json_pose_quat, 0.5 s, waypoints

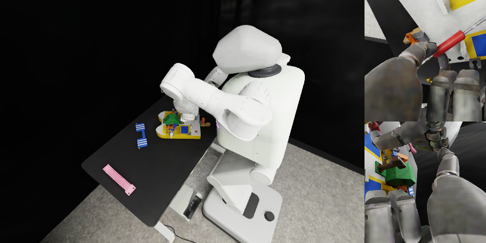R 395 -101 140, -23 97 -6, -49 -6 87, 92, tips -62 -46 199, -62 -158 197, -24 -79 96, -4 -83 91, 16 -88 80. L 331 -62 104, -8 -12 -99, 71 -71 3, 10, tips -40 85 192, -41 102 193, -25 76 100, -5 79 94, 14 83 85. Camera -22 656 935, 36 -57 -74, -84 -54 0
{"right": {"position": [0.395, -0.101, 0.140], "rotation": [0.094, -0.264, 0.677, 0.680], "gripper": 0.092, "thumb": [-0.062, -0.046, 0.199], "index": [-0.062, -0.158, 0.197], "middle": [-0.024, -0.079, 0.096], "ring": [-0.004, -0.083, 0.091], "little": [0.016, -0.088, 0.080]}, "left": {"position": [0.331, -0.062, 0.104], "rotation": [0.040, 0.922, 0.381, -0.062], "gripper": 0.010, "thumb": [-0.040, 0.085, 0.192], "index": [-0.041, 0.102, 0.193], "middle": [-0.025, 0.076, 0.100], "ring": [-0.005, 0.079, 0.094], "little": [0.014, 0.083, 0.085]}}

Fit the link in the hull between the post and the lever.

{"right": {"gripper": 0.095}, "left": {"position": [0.323, -0.061, 0.093], "rotation": [0.013, 0.935, 0.353, -0.014], "gripper": 0.000, "thumb": [-0.040, 0.084, 0.193]}}
